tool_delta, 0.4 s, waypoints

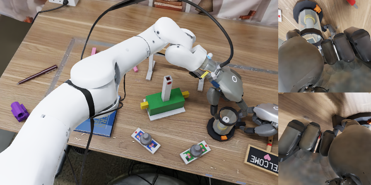R 352 878 401, -50 86 2, 4 5 -100, 13, tips -39 -153 232, -38 -173 231, -11 -138 135, 9 -142 131, 21 -151 119. L 279 794 403, 1 99 -17, 99 2 14, 61, tips -61 138 231, -64 214 230, -18 148 133, 0 151 127, 13 162 117. Camera 903, 0 86 52, 100 0 0

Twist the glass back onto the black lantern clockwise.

R499500500500500500515t497506502i498495502m500500500 L500500500500500500457t500499500i500499500m500500500
